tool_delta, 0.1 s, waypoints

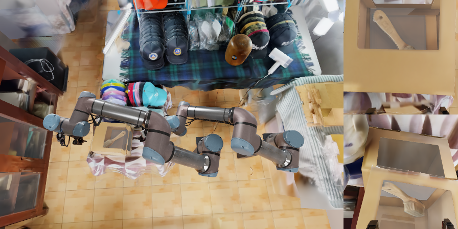R -243 1213 264, -83 55 -11, 13 0 -99, 71. L -538 1135 234, 7 100 -1, -4 0 -100, 70. Camera 1456, 0 95 31, 100 0 0

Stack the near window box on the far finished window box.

R496496489499499499502 L501500490500500500502
